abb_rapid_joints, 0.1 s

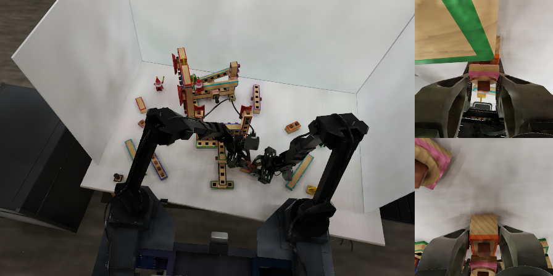R joints 10 19 61 99 28 18, 226 -138 16, 11 49 -86, -97 25 2, 31. L joints -44 31 20 -65 41 109, 235 -112 55, -23 -59 -78, 97 -23 -11, 31. Camera -197 31 996, 50 3 -87, 7 -100 1
T_ROB_R: MoveAbsJ [10.5,18.6,61.2,99.1,27.8,18.4], vmax, fine, tool0;
T_ROB_R: g_MoveTo 31.1;
T_ROB_L: MoveAbsJ [-44.2,31.4,20.2,-64.7,40.8,108.7], vmax, fine, tool0;
T_ROB_L: g_MoveTo 30.9;

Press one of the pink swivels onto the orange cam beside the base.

T_ROB_R: MoveAbsJ [10.5,18.2,62.1,99.2,27.4,18.9], vmax, fine, tool0;
T_ROB_R: g_MoveTo 0.0;
T_ROB_L: MoveAbsJ [-43.5,31.5,23.9,-72.0,39.4,117.7], vmax, fine, tool0;
T_ROB_L: g_MoveTo 0.0;
